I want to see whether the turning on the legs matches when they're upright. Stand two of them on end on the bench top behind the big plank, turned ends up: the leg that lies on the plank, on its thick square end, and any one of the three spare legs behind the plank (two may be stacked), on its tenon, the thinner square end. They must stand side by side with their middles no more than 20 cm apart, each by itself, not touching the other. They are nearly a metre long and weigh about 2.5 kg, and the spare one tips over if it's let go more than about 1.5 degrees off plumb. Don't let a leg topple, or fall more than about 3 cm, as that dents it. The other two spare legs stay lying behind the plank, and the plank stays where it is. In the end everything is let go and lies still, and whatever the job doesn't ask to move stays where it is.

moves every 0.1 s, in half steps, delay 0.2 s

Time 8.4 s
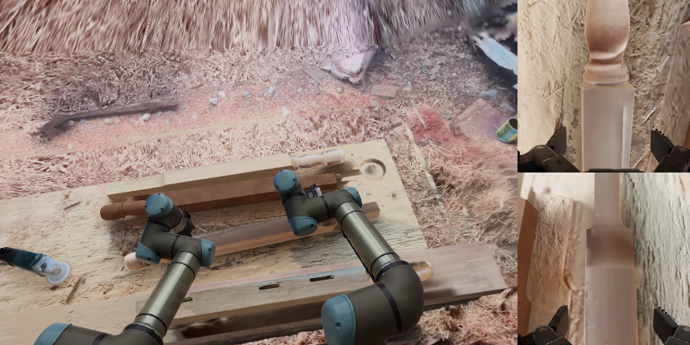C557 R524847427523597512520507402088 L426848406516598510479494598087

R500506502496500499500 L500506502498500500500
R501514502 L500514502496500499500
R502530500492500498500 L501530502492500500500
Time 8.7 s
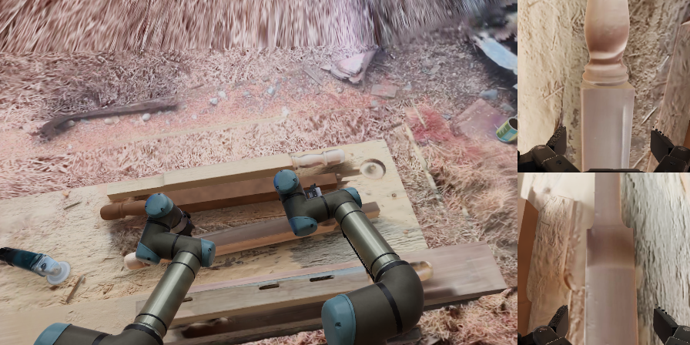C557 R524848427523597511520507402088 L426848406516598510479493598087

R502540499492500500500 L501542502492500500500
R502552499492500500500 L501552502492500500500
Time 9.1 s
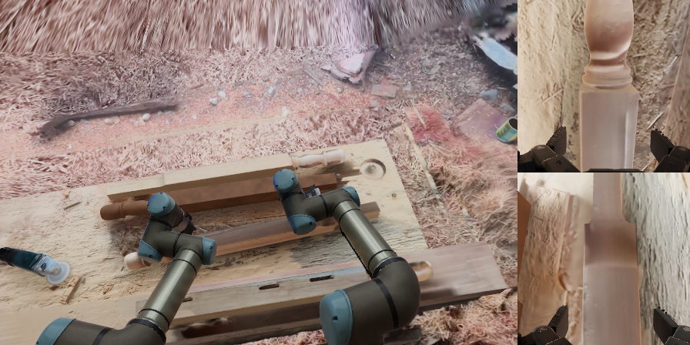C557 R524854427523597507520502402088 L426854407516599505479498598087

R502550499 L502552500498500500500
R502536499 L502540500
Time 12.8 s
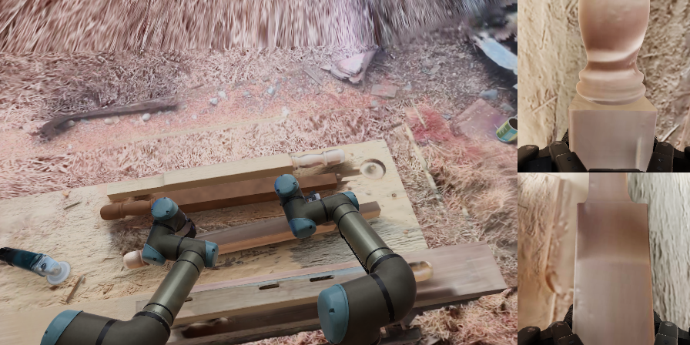C557 R524861426523597505520500402068 L426862407516599504480500598068

R491446496500502510490 L492412500500502510490
R482430491502506517490 L483380504502506517490
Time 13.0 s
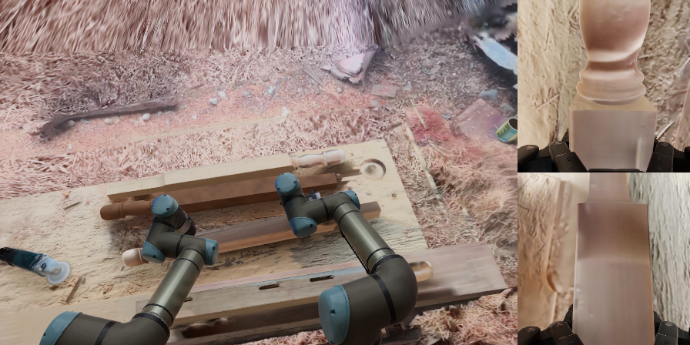C557 R524858426521598504520500402068 L425857407514599503480500598068

R472426487503508519490 L474368504504506517490
R464422481507512522490 L467356510507510522490
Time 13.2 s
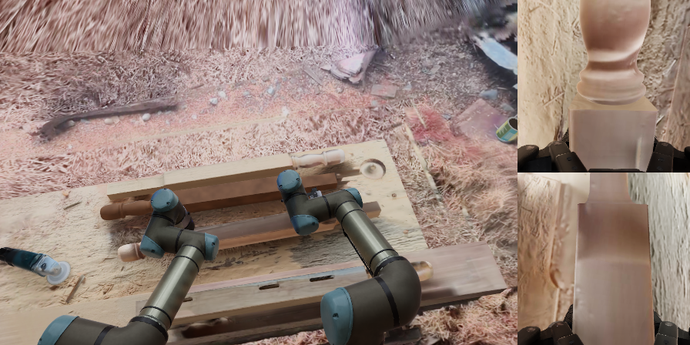C557 R523853425517598504519501402068 L424847407510599503481499598068

R456426477509512521490 L461358507507512522490
R449428473511514523490 L456356510511514523490
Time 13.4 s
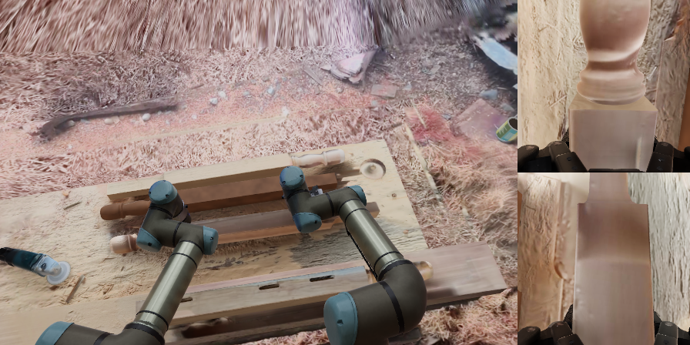C557 R519845424511599506516504401068 L421833408503600505484496599068

R441430473513514524490 L452356509513514524490
R436432474515514524490 L452358509515514524490
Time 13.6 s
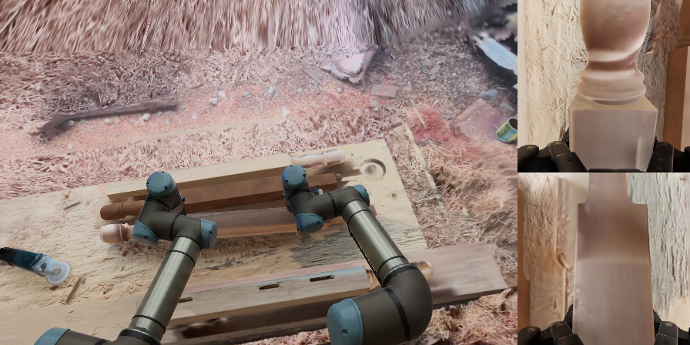C557 R515839421504600509511508401068 L417820409496600508488492599068

R434434475517516525490 L452356509515516524490
R430436476518516525490 L454358509517516525490
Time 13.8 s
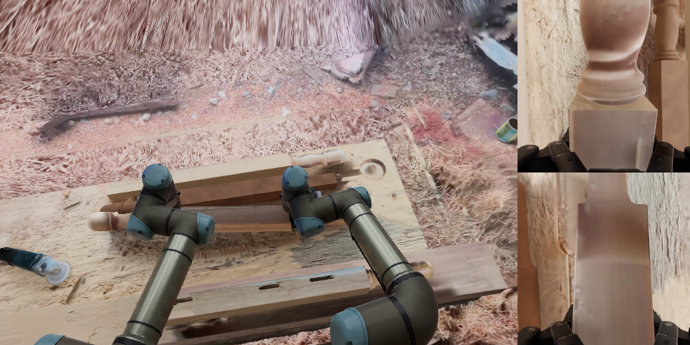C557 R509833419497599513506513401068 L413807410489599513493486599068

R428436476520518526490 L454358509518518527490
R423438479520518528490 L455358505520518528490
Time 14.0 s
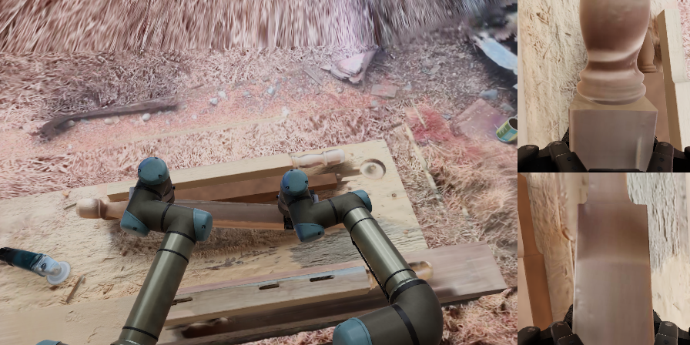C557 R503827416490598519500519402068 L409794411483597519500481598068

R421438478520518528490 L457358506520518528490
R418438484522518528490 L460358503522520528490
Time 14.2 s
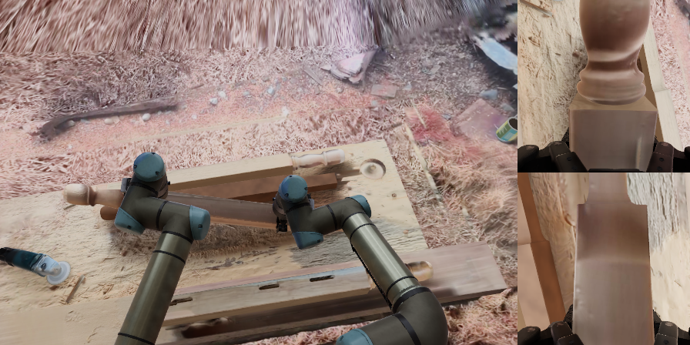C557 R496821414483595526492525403068 L404781411476594526507475597068

R418440484522520526490 L462358503522520528490
R411440486524520529490 L465358502522520528490
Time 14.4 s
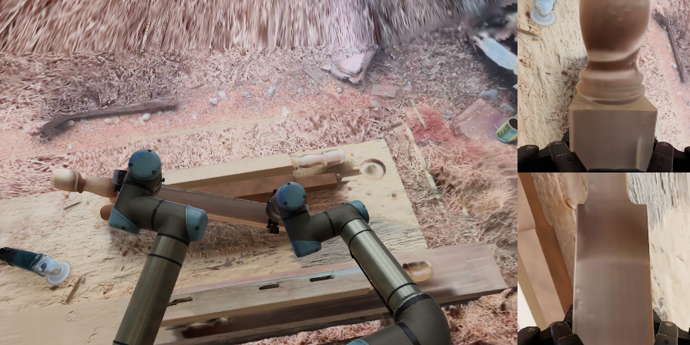C557 R489816412477592533485530406068 L401768412470589534515470594068

R410442488524522529490 L468360502522520528490
R408444490524522529490 L471364499524522529490
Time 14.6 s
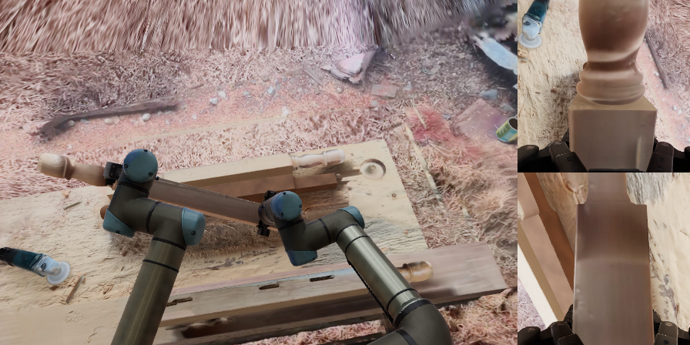C557 R481810411472587541476535409068 L397755412465584542524465590068

R403446490523522531490 L472368497523522531490
R399454493523522531490 L474376496523524531490
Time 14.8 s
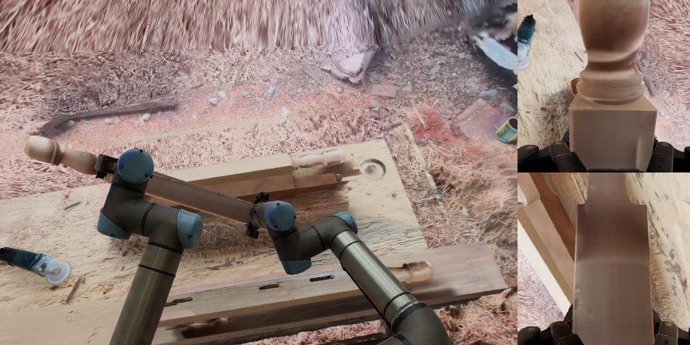C557 R475807410468582548469538413068 L395746412462579548531462587068

R396460495523524532490 L479382495523524532490
R393466498523524532490 L481392493523524532490
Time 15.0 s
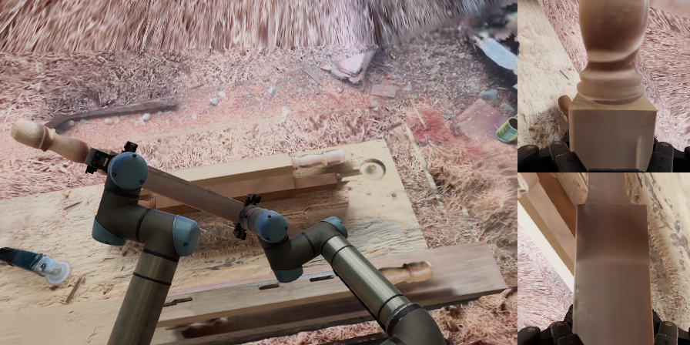C557 R464801409463573558457542420068 L392731412458569559543458580068

R391470500522524534490 L486396490522524534490
R388476503520524534490 L488408491520524534490
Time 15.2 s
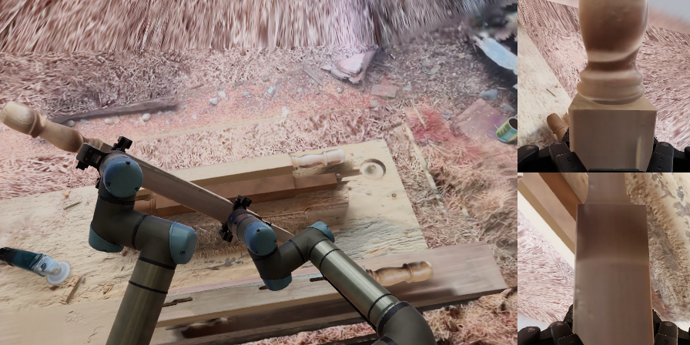C557 R455797408461565566447542427068 L390720411456560567553457573068

R386478503520524536490 L491414487518524535490
R384486504518524535490 L497430489516522537490
